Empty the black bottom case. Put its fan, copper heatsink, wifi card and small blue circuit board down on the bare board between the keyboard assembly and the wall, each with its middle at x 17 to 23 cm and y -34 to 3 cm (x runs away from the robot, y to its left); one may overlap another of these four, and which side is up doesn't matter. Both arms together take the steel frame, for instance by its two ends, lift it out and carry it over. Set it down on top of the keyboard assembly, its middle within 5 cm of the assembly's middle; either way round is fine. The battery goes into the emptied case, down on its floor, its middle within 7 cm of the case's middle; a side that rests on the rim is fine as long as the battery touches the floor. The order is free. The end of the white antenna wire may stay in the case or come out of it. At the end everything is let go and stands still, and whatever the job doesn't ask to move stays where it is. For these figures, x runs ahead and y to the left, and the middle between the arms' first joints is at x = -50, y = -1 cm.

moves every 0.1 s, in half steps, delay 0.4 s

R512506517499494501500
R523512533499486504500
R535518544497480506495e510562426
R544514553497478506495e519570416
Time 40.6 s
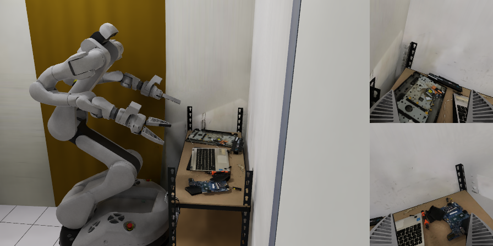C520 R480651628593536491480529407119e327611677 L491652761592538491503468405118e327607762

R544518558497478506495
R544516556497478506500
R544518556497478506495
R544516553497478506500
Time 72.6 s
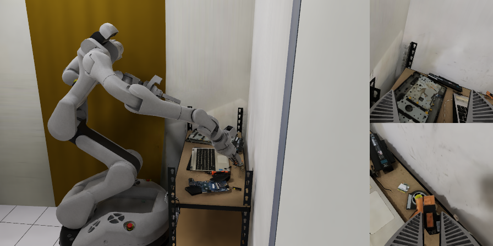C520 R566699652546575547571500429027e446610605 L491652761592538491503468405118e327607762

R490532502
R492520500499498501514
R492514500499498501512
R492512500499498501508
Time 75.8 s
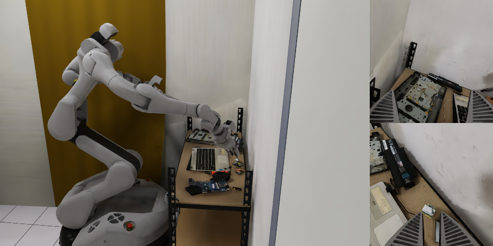C520 R565700684541576551578500437027e452612616 L491652761592538491503468405118e327607762

R467504557499494501500e502504527
R486506514
R493508502
R493508502
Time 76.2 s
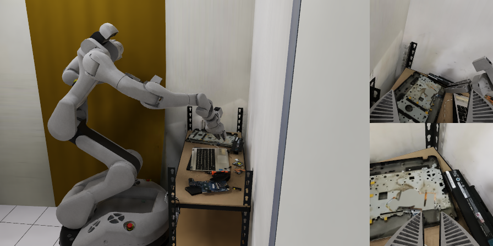C520 R551698731533575557587499451027e458614634 L491652761592538491503468405118e327607762

R494508500
R494508500
R496506502
R497504500
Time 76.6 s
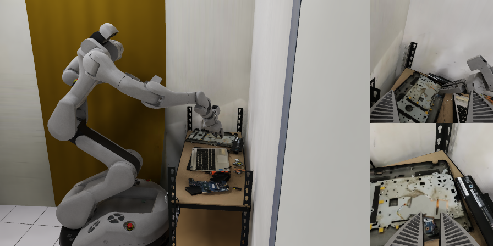C520 R549698736532575557588499452027e458615637 L491652761592538491503468405118e327607762

hold
hold
hold
R499518499
R499534499500502500500
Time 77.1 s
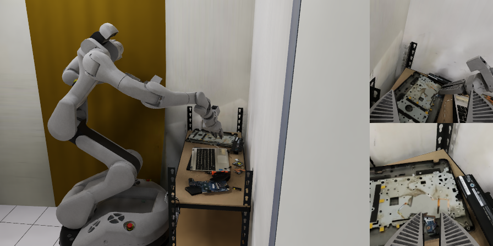C520 R548699736532576557588500452027e458615637 L491652761592538491503468405118e327607762

R500536500
R501534501
R501524501
R500516503
R501506501
hold
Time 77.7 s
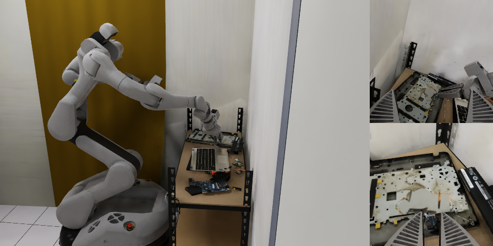C520 R548705735532576557587500451027e457617638 L491652761592538491503468405118e327607762

R500500500500500500495
R500500500500500500495
R500500500500500500494
R500500500500500500494
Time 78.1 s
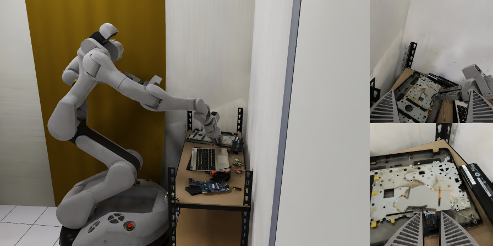C520 R548707735532576557587500451027e456618640 L491652761592538491503468405118e327607762

R500500500500500500494
R500500500500500500494
R500500500500500500494
R500500500500500500494
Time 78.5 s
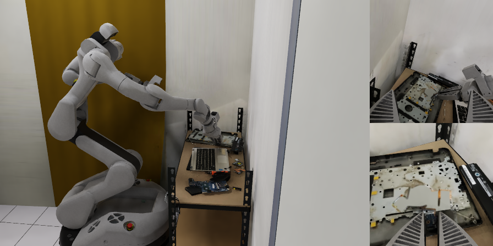C520 R548707735532576557587500451019e456618640 L491652761592538491503468405118e327607762

R500500500500500500495
R500500500500500500507
hold
hold
